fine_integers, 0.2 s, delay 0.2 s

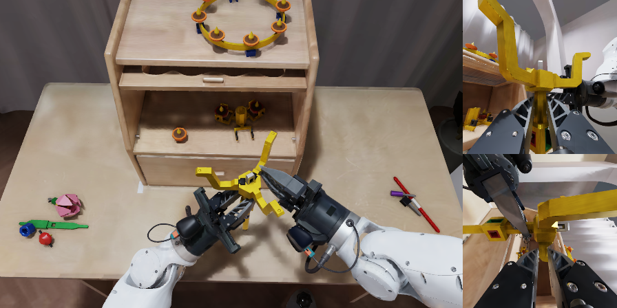R 420 -110 263, 64 77 0, 0 0 100, 14. L 390 -85 231, 43 -75 50, -87 -50 0, 18. Camera 94 -45 861, 52 -1 -85, -1 -100 0
42024,-10961,26261,6666,18163,18217,1373,39030,-8459,23092,10794,-6213,18633,1794

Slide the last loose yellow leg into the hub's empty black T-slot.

41992,-10984,26082,6765,18163,18260,2873,39012,-8477,23100,10791,-6205,18630,0
